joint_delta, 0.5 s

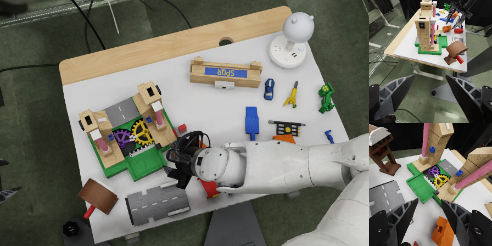R joints -36 -37 -14 -106 50 20 -14, 358 -74 121, 43 46 -78, 85 -49 18, 50. L joints 73 -26 -65 -77 -16 3 -72, 390 327 222, 15 -61 -78, -97 -25 1, 69. Camera 83 -37 1230, 31 -8 -95, -26 -96 0

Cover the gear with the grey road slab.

R591463460507434635688499 L500500500500500500500501
